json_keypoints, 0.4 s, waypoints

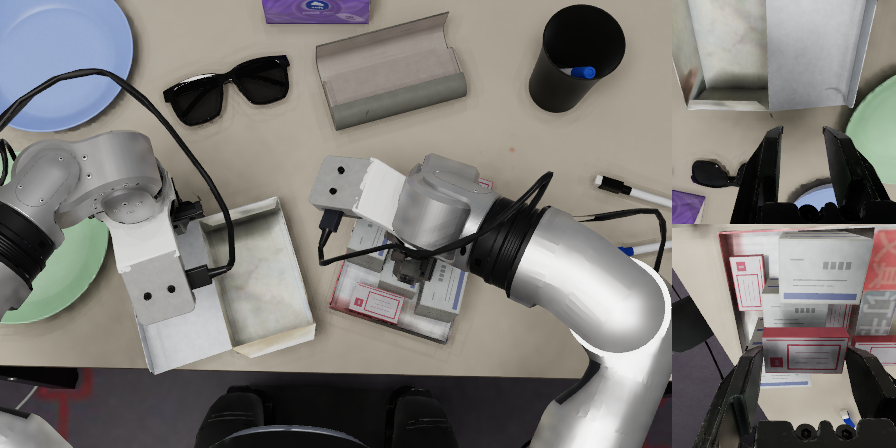R 273 -83 101, -1 0 -100, 95 -30 -1, 52. L 277 158 127, -1 0 -100, -32 95 0, 27. Camera 94 -10 905, 24 1 -97, 3 -100 0
{"right": {"points": [274.4, -82.4, 221.5, 238.8, -71.9, 101.8, 307.7, -93.8, 101.2]}, "left": {"points": [278.0, 157.8, 246.9, 269.7, 180.1, 126.9, 285.0, 135.6, 126.9]}}

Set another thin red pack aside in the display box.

{"right": {"points": [319.7, -126.7, 222.5, 291.2, -119.6, 102.5, 346.9, -136.4, 102.4]}, "left": {"points": [278.1, 158.0, 247.0, 269.9, 180.0, 127.0, 284.9, 136.1, 126.9]}}
